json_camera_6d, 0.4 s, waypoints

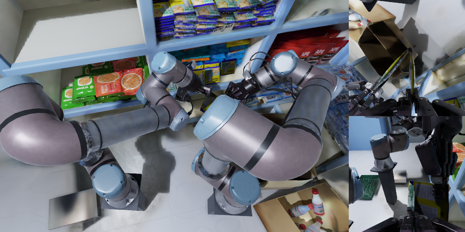R 210 -55 909, -74 50 46, -25 -83 50, 3. L 149 -98 923, 63 26 73, -68 -27 68, 7. Camera 1346, 0 -49 -87
{"right": {"position": [0.210, -0.055, 0.909], "rotation": [-0.628, -0.258, -0.734, -0.249, -0.827, 0.504], "gripper": 0.003}, "left": {"position": [0.149, -0.098, 0.923], "rotation": [-0.377, 0.926, -0.010, -0.682, -0.270, 0.680], "gripper": 0.007}}

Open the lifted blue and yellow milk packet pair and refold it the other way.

{"right": {"position": [0.204, -0.058, 0.915], "rotation": [-0.631, -0.256, -0.733, -0.247, -0.829, 0.502], "gripper": 0.000}, "left": {"position": [0.154, -0.095, 0.918], "rotation": [-0.510, 0.850, 0.131, -0.590, -0.457, 0.666], "gripper": 0.000}}
